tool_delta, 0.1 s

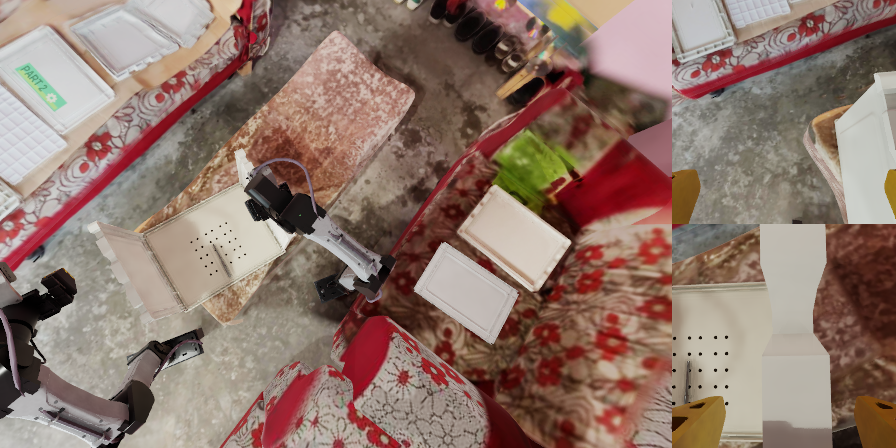R -31 906 239, -30 87 39, 85 5 53, 65. L -487 787 -3, -32 75 57, 87 0 49, 94. Camera 1180, 18 97 18, 98 -18 0

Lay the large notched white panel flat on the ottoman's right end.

R525516445495514499501 L500500500500500500500
